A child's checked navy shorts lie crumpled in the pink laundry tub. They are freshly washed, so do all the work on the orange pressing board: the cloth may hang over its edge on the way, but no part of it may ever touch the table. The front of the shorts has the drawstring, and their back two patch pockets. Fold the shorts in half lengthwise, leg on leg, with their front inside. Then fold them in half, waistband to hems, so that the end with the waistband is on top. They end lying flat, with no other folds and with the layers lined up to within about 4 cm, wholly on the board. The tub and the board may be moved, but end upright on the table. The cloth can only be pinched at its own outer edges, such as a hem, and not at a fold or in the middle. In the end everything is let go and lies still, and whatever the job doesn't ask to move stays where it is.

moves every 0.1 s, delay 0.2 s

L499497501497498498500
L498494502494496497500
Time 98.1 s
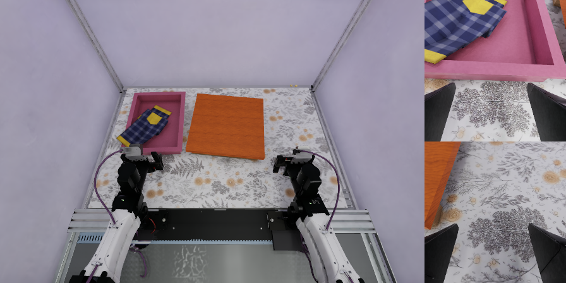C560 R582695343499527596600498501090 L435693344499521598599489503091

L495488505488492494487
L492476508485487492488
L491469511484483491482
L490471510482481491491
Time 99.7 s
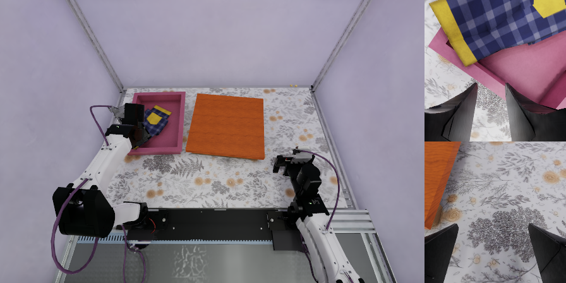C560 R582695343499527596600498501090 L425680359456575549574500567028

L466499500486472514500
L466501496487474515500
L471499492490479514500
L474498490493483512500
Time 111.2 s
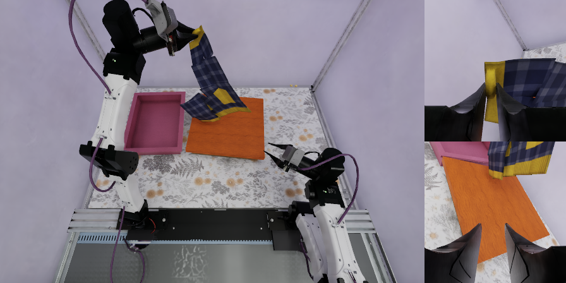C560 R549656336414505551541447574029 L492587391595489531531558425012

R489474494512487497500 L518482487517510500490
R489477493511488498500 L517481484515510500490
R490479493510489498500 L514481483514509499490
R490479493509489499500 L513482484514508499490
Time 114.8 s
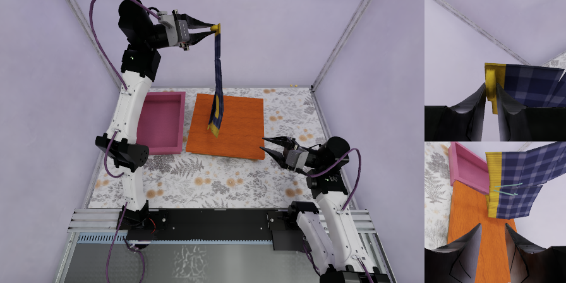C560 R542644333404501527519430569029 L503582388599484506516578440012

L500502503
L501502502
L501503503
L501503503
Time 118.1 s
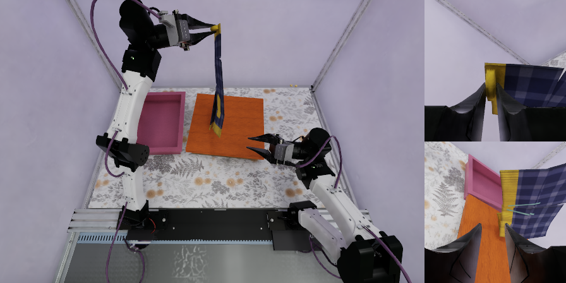C560 R529649337400500509506435576029 L504582389599484507516578439012

R480488509509497506500
R484484509509499506500
R486482509509500506500
R485484509508500506500
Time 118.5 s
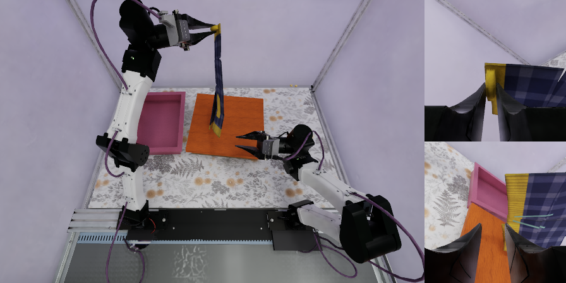C560 R520651339400497501502434575029 L504582389599484507516578439012

R487485510507500506500
R490483509507501505500
R491482508507501505500
R491482507507501505500
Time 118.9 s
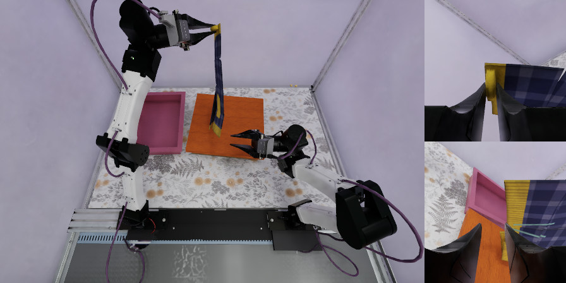C560 R516652341400495498501434575029 L504582389599484507516578439012

R491484508506501505500
R492487508505501505500
R495486507505501504500
R497484505505502504500
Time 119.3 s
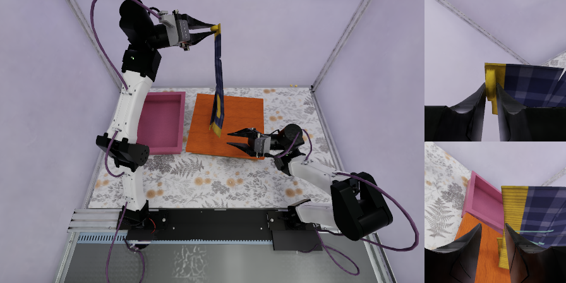C560 R513652342400494496501433574029 L504582389599484507516578439012

R499484504505502504500
R500485504505502503500
R500486504504502503500
R500487504504502503500
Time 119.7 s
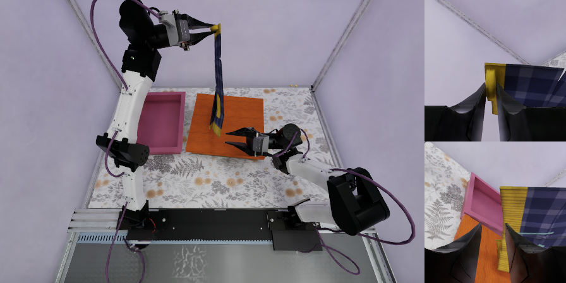C560 R512651342400493495501432573029 L504582389599484507516578440012

R500488504504502503500
R501492503503502502500
R501496502
hold
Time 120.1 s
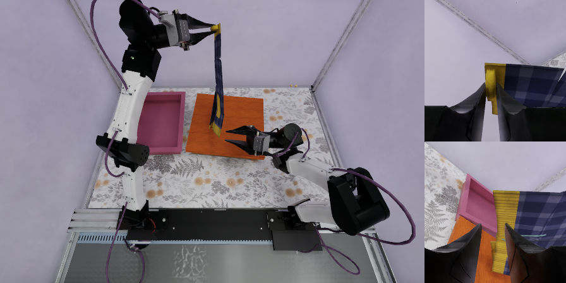C560 R512648343401491496504429571029 L504582389599484507516578440012

hold
hold
hold
R495499500
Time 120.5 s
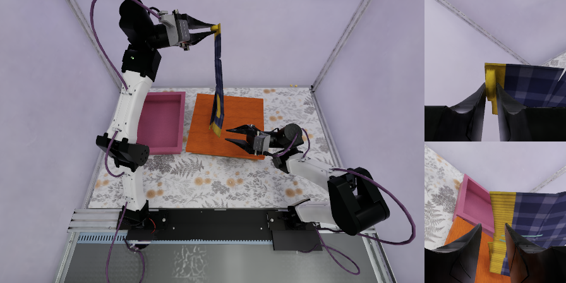C560 R512648343401490497505429570029 L504582389599484507516578440012

R490498501
R487498501
R488501502
R489504503
R490506504
R491507504
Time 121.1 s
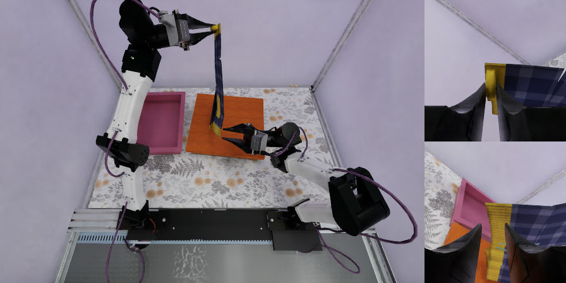C560 R509645343401489496505428570029 L504582389599484507516578440012

R493507504
R494508503
R494507502
R494507501
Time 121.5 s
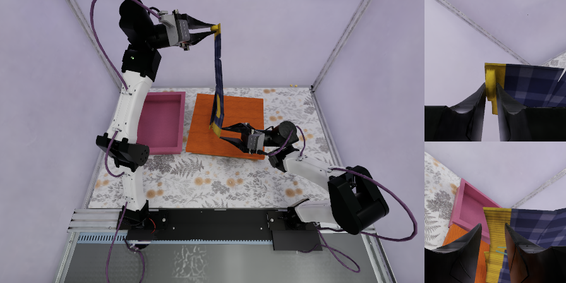C560 R507645344401489497506429570029 L504582389599484507516578440012

R496507502
R497507502
R498507502499500498471
R498506501499500498471
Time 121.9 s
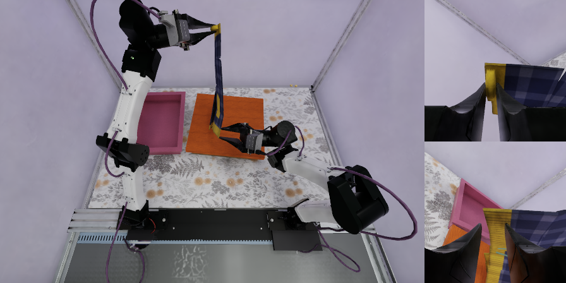C560 R506645344401489497506429570029 L504582389599484507516578440012

R498506501499500498481
R498505501499500498489
R498504500499499499489
R499503500499499499489
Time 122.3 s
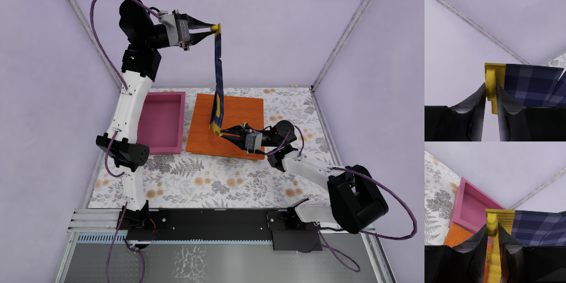C560 R506646344401490497505429570012 L504582389599484507516578440012

hold
hold
R500498498
R500498498
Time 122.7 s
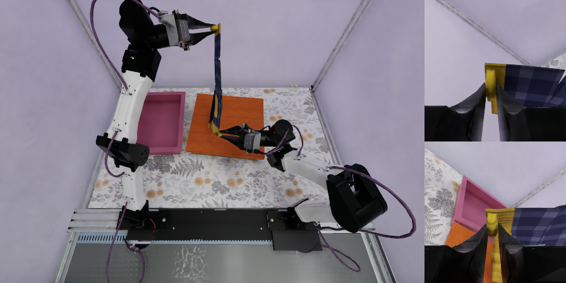C560 R505647344400491497504430571012 L504582389599484507516578440012

R500498499
R500499498
hold
hold
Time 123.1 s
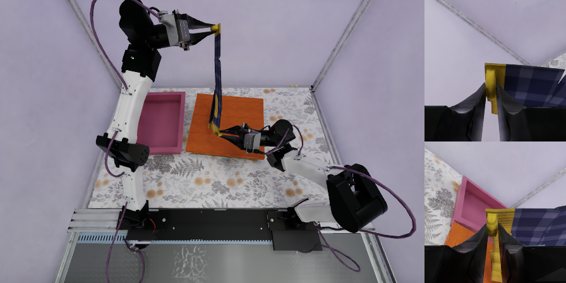C560 R505647344400491497504430571012 L504582389599484507516578440012

hold
hold
hold
hold
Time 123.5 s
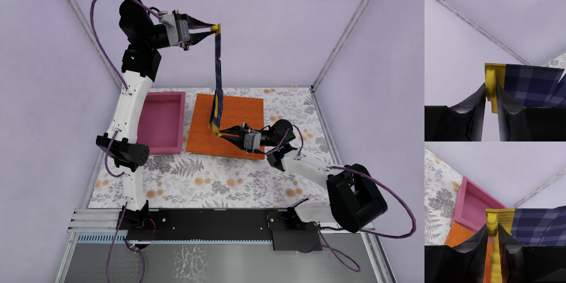C560 R505647344400491497504430571012 L504582389599484506516578440012

hold
hold
hold
hold
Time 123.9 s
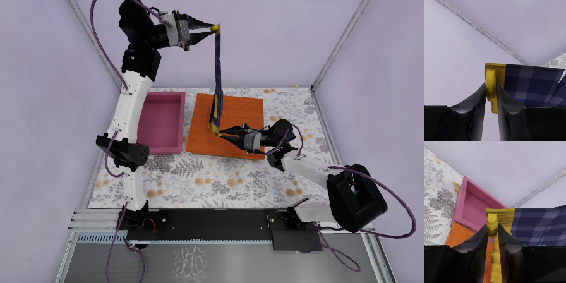C560 R505647344400491496504430571012 L504582389599484506516578440012

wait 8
R501492499496501501490 L500501500498501500490
R501484497492502501490 L500502501497501500490
R501470495485504501490 L500505502493501500490
R501460496478506501490 L500508505490502500490
